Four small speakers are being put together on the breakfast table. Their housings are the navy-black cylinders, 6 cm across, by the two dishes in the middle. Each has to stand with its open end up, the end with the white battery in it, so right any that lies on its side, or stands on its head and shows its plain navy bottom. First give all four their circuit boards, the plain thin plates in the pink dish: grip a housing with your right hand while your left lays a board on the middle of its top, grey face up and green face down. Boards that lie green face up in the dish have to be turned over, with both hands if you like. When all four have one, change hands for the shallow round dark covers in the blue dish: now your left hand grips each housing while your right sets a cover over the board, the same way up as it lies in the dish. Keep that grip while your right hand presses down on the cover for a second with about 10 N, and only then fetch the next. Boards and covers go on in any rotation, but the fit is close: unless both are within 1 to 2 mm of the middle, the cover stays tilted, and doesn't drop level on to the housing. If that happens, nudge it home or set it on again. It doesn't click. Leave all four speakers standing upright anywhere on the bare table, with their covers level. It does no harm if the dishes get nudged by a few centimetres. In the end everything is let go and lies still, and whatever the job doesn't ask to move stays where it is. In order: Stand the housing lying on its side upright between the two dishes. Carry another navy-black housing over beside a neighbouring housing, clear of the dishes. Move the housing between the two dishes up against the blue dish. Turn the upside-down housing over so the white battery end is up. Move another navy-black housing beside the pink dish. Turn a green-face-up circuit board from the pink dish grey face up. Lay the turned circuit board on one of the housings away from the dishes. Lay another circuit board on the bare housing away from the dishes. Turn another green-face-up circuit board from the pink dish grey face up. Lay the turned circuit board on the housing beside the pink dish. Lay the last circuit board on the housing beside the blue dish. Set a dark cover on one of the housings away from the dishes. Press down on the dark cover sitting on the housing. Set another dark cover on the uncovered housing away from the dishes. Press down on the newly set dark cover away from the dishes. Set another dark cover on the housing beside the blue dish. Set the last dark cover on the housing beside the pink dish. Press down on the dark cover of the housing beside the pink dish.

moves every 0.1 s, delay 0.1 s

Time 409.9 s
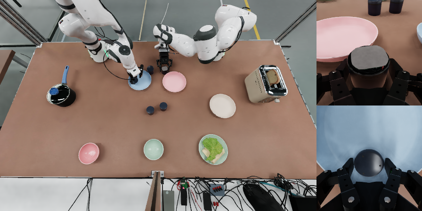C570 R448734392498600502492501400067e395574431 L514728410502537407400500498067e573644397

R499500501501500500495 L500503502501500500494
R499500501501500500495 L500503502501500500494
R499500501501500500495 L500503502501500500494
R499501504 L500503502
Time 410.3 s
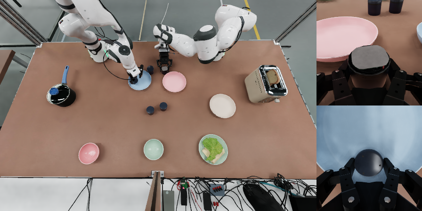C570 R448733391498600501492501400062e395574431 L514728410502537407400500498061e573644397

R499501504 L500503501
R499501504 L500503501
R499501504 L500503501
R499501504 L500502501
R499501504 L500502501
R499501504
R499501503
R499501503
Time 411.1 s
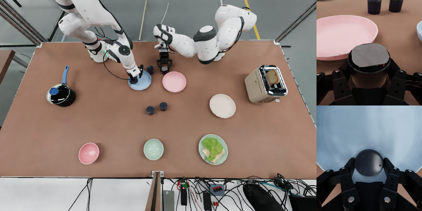C570 R448733391498600501491501400062e395574431 L514729411502538407400500498061e573644396

R499501503 L500500500500500500484
R499501503 L500500500500500500484
R499501503 L500499500500500500485
R499501503
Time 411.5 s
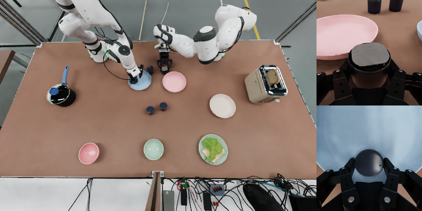C570 R448733391498600502492501400062e395574431 L514729411502538407400500498060e573645396

R499501503
R499501503
R499501503
R499501503
R499501503
R499501503500500500484 L500500500
R499501503500500500484
R499501503501500500484 L500501500
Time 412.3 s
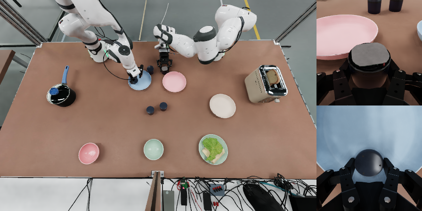C570 R448733391498600501491501400060e395574431 L514729411502538407400500498060e573645396

R499501504501500501486 L500502500
R499501504501500501486
R499501504501500501486
R499501504
R499501504
R499501504
R499501504
R499501504
R499501503
R499501503
R499501503
R499501503
R499501503
R499501503
R499501503
R499501503
R499501503
R499501503
R499501503
R499501503
R499501503
R499499503
R499497503 L500501500
R499487503 L500499500
R499477503 L500497500
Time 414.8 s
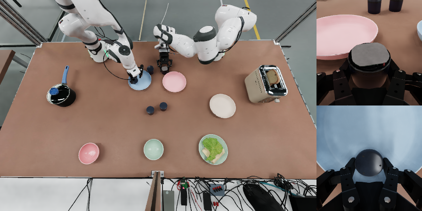C570 R448733392497600502492502400060e394574432 L514729411502538407400500498060e573645396

R499466502 L500497500
R500455497 L500496500
R499448492497500498490 L498496500500503500490
R498446490497500497490 L497496500499506500490
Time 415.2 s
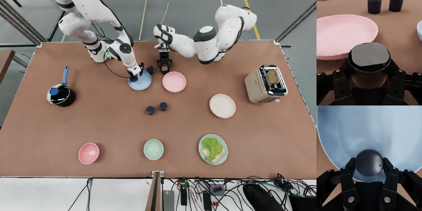C570 R449727395495600504492504400059e391572435 L514729411502538407400500498060e574645396

R497454491497501497490 L494496501500509500490
R496464492498501497490 L493497501500512500490
R495476493498501498490 L491497501500514500490
R495485494 L490497502501515500490e510481492
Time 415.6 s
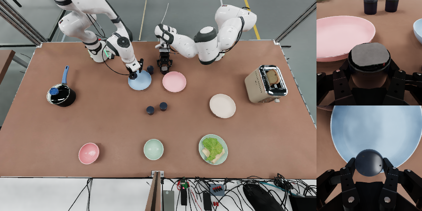C570 R449718394496600504492503400059e385568441 L513729410496537407400500505060e575645395

R495489494 L489497502501516500490e510479492
R496490493 L488497503501516500490
R497489493498501498490 L488497503501516500490
R497489492498501498490 L487497503501516500490
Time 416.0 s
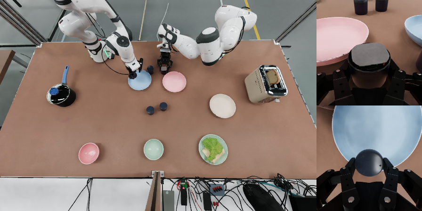C570 R449718394496600504492504400059e385568441 L512729410485537408401500516060e578643392

R497489492498501498490 L488497503501514500490
R497489492498501498490 L489497503501512500490
R497489492498501498490 L491497503500509500490e504486498
R497489492498501498490 L492498503500507500490e503491499
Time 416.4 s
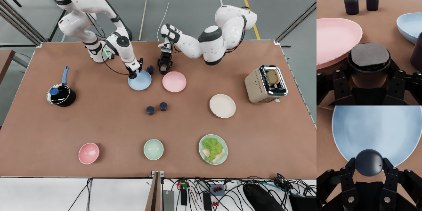C570 R449718394496600504492504400059e384568442 L510729411477538410403500525060e580640391

R498489493498500498490 L494499502500505500490
R498491495 L496499501500503500490
R498494498 L497500501
R498497500 L497500501
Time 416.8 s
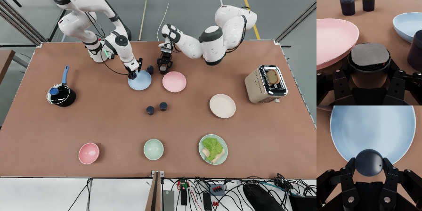C570 R449715392497600502492502400059e383567443 L509729411475537410404500527060e580640391

R498499500 L497500501
L497500501
L497500501
L497500501
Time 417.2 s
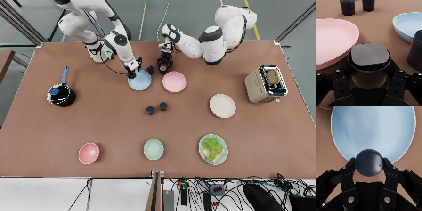C570 R448715392497600502492502400059e382567443 L509729411475537410404500527060e580640391

L497500501
L497500501
L497500501
L497500501
L497500501
L497500501
L497500501
L497500501
L497500501
L497500501
L497500501
L497500501
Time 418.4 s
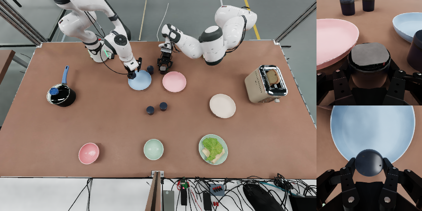C570 R448715392497600502492502400059e382567443 L509729411475537410404500527060e580640391

L497500501
L497500501
L497500501
L497500501
R501495500 L497500501
R501490500 L498500501
R504482502500504500490 L499500501
R507475504500507500490 L500500500
R517478508500516501490
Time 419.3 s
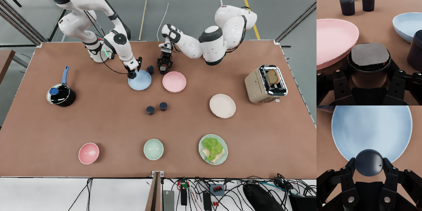C570 R449712392499600502490502400059e381567445 L509729411475537411404500527060e580640391

R527483511500524502490
R539491515500532502490
R547498517500537502490
R552502517501540502490
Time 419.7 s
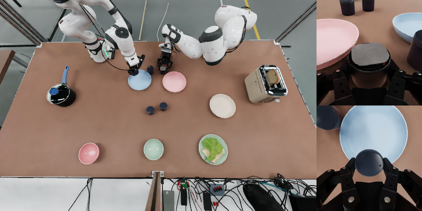C570 R457706396501600500463500407059e380566447 L509729411475537411404500527060e581640391

R554506515501541503490 Le504497498
R555509513501542503490 Le504497498
R555511511501542504490
R555512510501541504490
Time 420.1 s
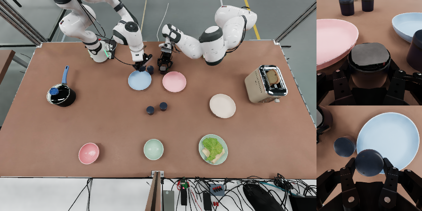C570 R472705403502600500427502431059e386568446 L509729411474537411404500528060e581640390

R555511510500541504490
R555511510500541504490
R555511510500541504490
R555511509500541504490
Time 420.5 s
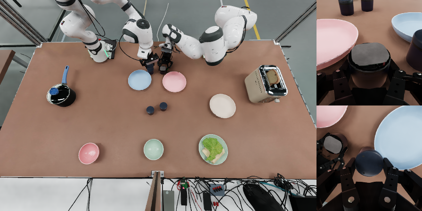C570 R487705409503600501405503468059e394571443 L509729411474537411404500528060e581640390

R554511508499542504490
R552513506499540504490
R550514505499538505490
R540523501498530505490
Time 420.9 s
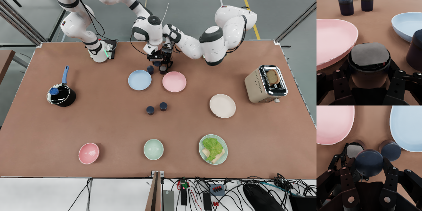C570 R502705414503600501400503509059e403575442 L509729411474537411404500528060e581640390

R532532497498523505490e538528483
R520538493498514504490e533526482
R512540492499509504490
R508534491499505503490
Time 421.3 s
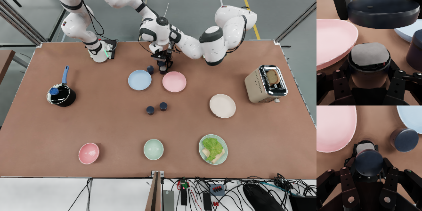C570 R508711416500600500404500526059e410580440 L509729411473537411404500528060e581640390

R507527491499503502490
R507521492
R507517492
R506514492
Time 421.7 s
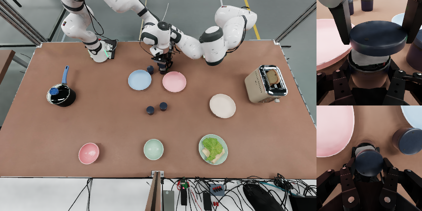C570 R508715415500600501404499527059e412582439 L509729411473537411404500528060e581640390

R506513492
R506512492
R506512493
R506513493
R505513493
R505513493
R505513493
R505513493
R505513493
R506512494
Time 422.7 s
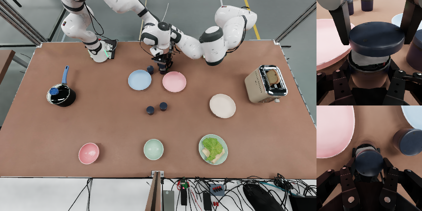C570 R508716415499600500404499528059e413583438 L509729411473537411404500528060e581640390

R505509496
R504505498
R502501499
R501498500
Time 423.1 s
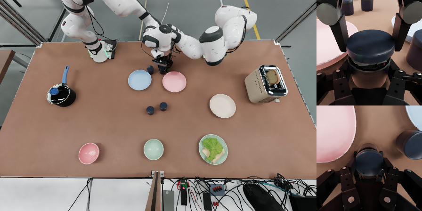C570 R510719413499600500404499529059e415585436 L509729411473537411404500529060e581640390

R500498501
R500498501
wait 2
R498499500
R498499500
R498499500
R498499500
R498499500
R498499500
R498499500
R498499501
R498499501
R498499501
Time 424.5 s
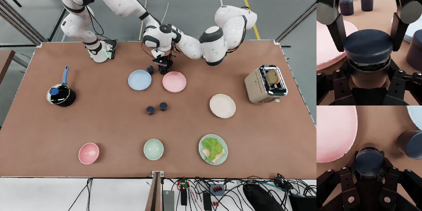C570 R510719413499600500404499529059e415585436 L509729411473537411404500529060e581640390

hold
R498500500
hold
R498501500
R498502500
R498503500
R498504500
R498504500
R499505500
R499506500
R499506499
R499506499
R499505499
R500504500
R500504500
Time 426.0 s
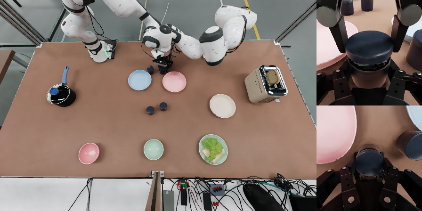C570 R510719413498600500404498529059e415585436 L509729411473537411404500529060e581640390

R500504500
R500504500
R500504500
R500504500
R500503500
R501502500
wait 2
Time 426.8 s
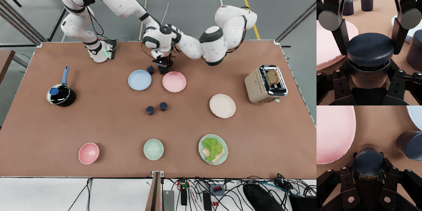C570 R509720413498600500404498529059e416585436 L509729411473537411404500529060e581640390

hold
hold
hold
hold
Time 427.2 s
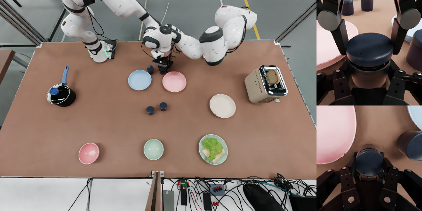C570 R510720413498600500404499529059e416585436 L509729411473537411404500529060e581640390

hold
hold
hold
hold
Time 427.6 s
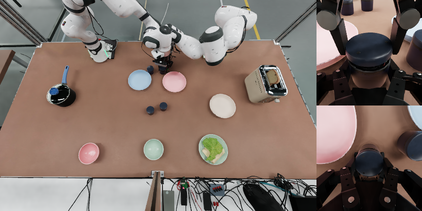C570 R510720413499600500404499529059e416585436 L509729411473537411404500529060e581640390

hold
R500501500
hold
R499501500
R499502500
R499502500
R499503500
R499503499
R499503499
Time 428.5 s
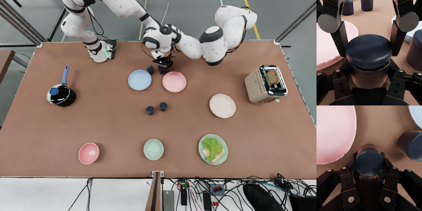C570 R510721413499600500404499529059e416586436 L509729411473537411404500529060e581640390

R499503499
R499502499
R499502499
R499502499
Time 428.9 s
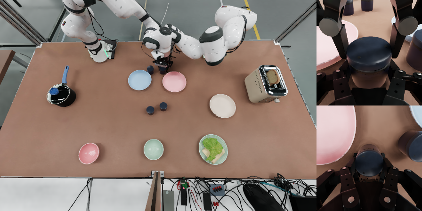C570 R510722413499600500404499529059e416586435 L509729411473537411404500529060e581640390

R499503499
R499503499
R499503499
R499503499
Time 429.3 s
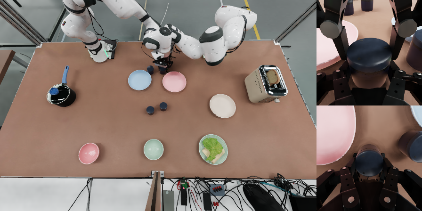C570 R510722413499600500404499529059e417586435 L509730411473537411404500529060e581640390

R499503499
R499503499
R499503499
R499503499
R499503499
R499502499
R499502499
R499502499
R499502499
R499502499
R499502499
R499502499
R499502499
R499502499
R499502499
R499502499
R499502499
R499502499500500500520
R499502499500500500520
R499502499500500500520
R500501500500500500510
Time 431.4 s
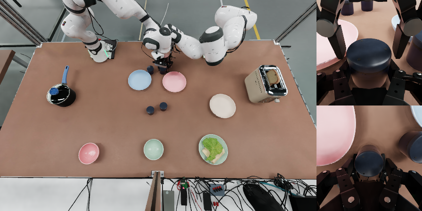C570 R510724413499600500404499529080e417587435 L509730411473537411404500529060e581640390

R501497502
R501495502
R501493502
R501493502
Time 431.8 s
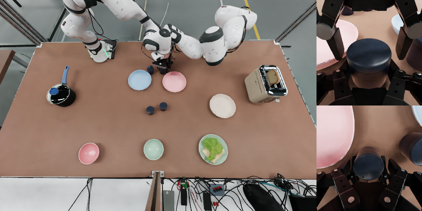C570 R509725413499600500404499529079e417587435 L509730411473537411404500529060e581640390

R501493502
R501493502
R501493502
R501494502
R501494501
R501493501
R500492500
R500487501
R500483501
R500478502
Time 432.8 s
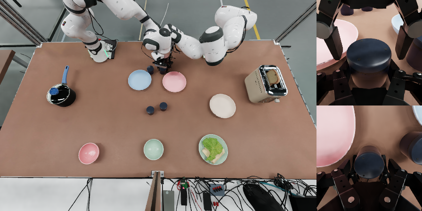C570 R510723413499600499404500529079e417586436 L509730411473537411404500529060e581640390

R498476503
R497478504
R496481505
R496486505
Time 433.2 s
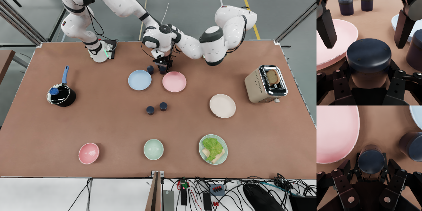C570 R511718412500600498404501529079e415585436 L509730411473537411404500529060e581640390

R495491505
R495494505502501502460
R495495505502501502460
R495495505502501502460
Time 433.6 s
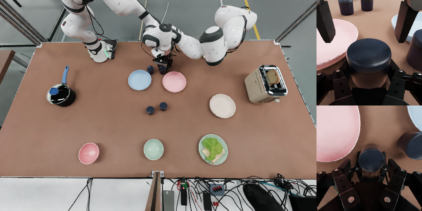C570 R511717412500600498404501529061e415584437 L509730411473537411404500529060e581640390

R496495505502500502468
R496495505502500501484
R497495505501500501491
R498495504
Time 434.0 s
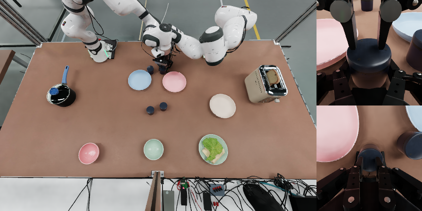C570 R510717413499600498404500528028e414584437 L509730411473537411404500529060e581640390

R497495504
R497495503
R497495503
R497496503
R497496503
R497496503
R497496503
R497496503
R498498503
R499500503
R499504502
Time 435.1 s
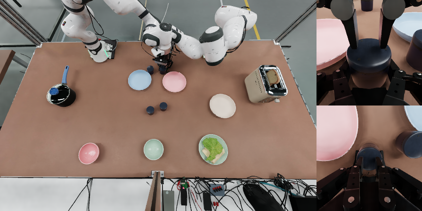C570 R510716413499600498404499528028e414584437 L509730411473537411404500529060e581640390

R499508501501501499500
R499512501
R500515501
R501516500
R503517499501500497500
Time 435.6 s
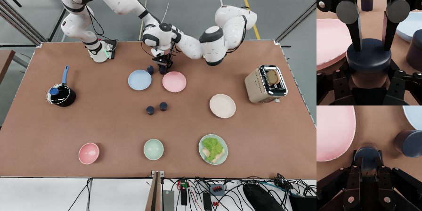C570 R509718414498600499404498529028e414584437 L509730411473537411404500529060e581640390

R504516499501500497500
R504514498
R504514498
R504514498
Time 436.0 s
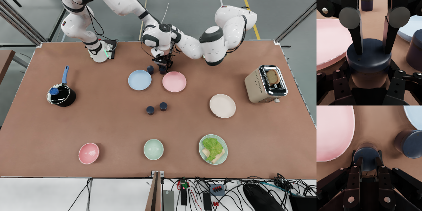C570 R509718414499600499404499529028e414584437 L509730411473537411404500529060e581640390

R504514498
R504513498
R504513498
R504513498
R504513498
R504513498
R504513498
R504513498
R504513498
R504513498
R504513498
R504513498
R504513498
R504513498
R504513498
R504513498
R504513498
R504513498
R504513498
R504513498
R504513498
R504513498
R504513498
R504513498
R504513498
R504510498
R504507498
R504496498
R504484498 L500499500
R504475499 L500498500
R503468499 L500497500
R501471501 L500497500
R499478501 L500497500
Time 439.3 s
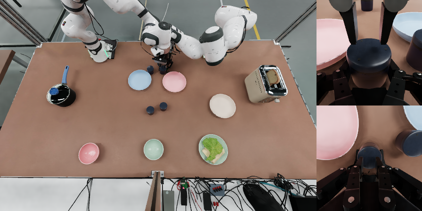C570 R510713413501600498404501529028e412582438 L509730411473537411404500529060e581640390

R497481501 L500497500500500500518
R496483501 L500497500500500500518
R486485495503498501500 L500497500500500500518
R476486490502496501500 L502494498499500500510
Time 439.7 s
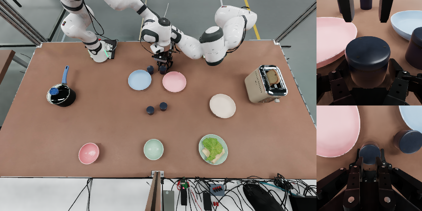C570 R510709413501600498405501530028e409580438 L509731412472539412405500530078e581640390

R455485478502494500500 L504484499
R437484471502492500500 L505478503
R423482464502491500500 L507463513
R417479461501490499500 L510448522497498500500
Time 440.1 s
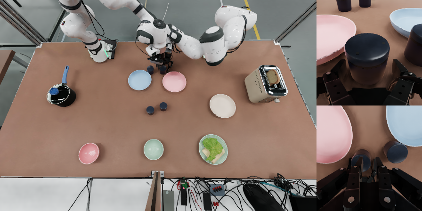C570 R499707406499600499403499525028e404577438 L509730413472540413405499531078e582640390

R415479461500490498500 L514437528497498500500
R416479462500490497500 L517433531497498499500
R417480463500490497500 L520440527497498499500
R418480464500490497500 L523448523496497499500
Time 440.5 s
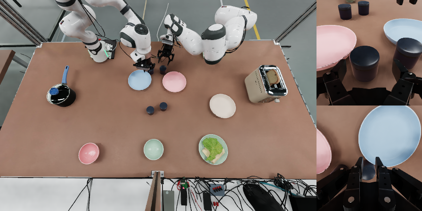C570 R472702391498600500401498515028e388569442 L511714423470540413405498531078e581637391

R420481463500490497500 L529457518496497499500e492489508
R421481463500490497500 L534463517497497499500e493492507
R424481464500490497500 L528472512497497500500
R427481465500490497500 L521478507497497501500
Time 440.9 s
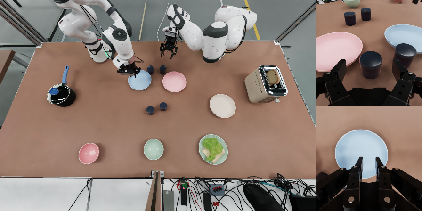C570 R447698377498600500400498507028e377566446 L517705429470540413405500532078e580635391

R441483473500491498500 L515484502497496501500
R453485480500493498500 L511487499497495501500
R472489490500494499500 L509487499497495501500
R485491497500495499500e494499511 L508487499497495501500
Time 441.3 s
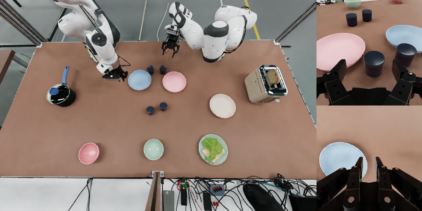C570 R431695369500600500400500501028e370565449 L519704430470540413405500533078e580635391

R494493500500496500500e498499509 L508487499497495501500
R497494501 L507487500498496502500
R499494502 L507488500498496502500
R499494502 L507488500498496502500
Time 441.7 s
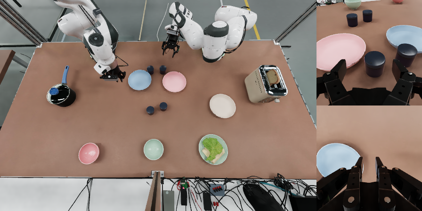C570 R430695369499600499400499500028e370565450 L519704430470540413405501533078e580635391

R499494502 L507488500498496501500
R499494502 L507488500498496501500
R499494501 L507488500498496501500
R500494501 L507488500498496501500
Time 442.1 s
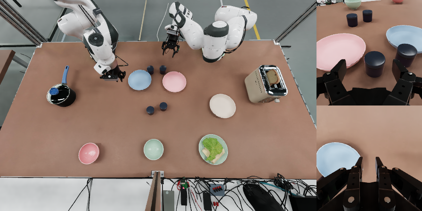C570 R430694369499600500400499498028e370565451 L519704430470540413405500532078e580634392

R500496501 L507488500498496501500
R500498501 L505489500498496502500
L503493501498498501500
L501497501
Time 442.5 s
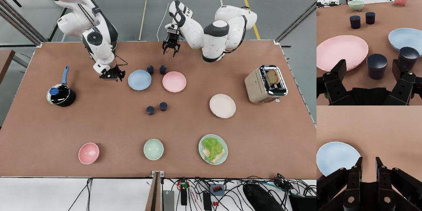C570 R429693369500600500400500498028e369565451 L521701429472538412405500530078e580634392

hold
hold
hold
hold
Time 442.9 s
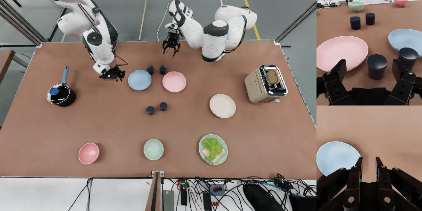C570 R429693369500600500400500498028e369565451 L521701430472538412405500530078e579634392

hold
hold
hold
hold
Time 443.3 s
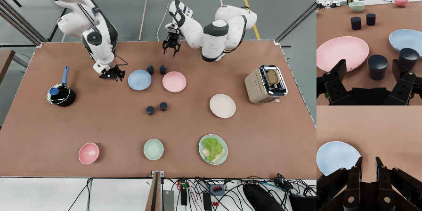C570 R429693369500600500400500498028e369565451 L521701429473538412404500530078e579634392

hold
hold
hold
hold
hold
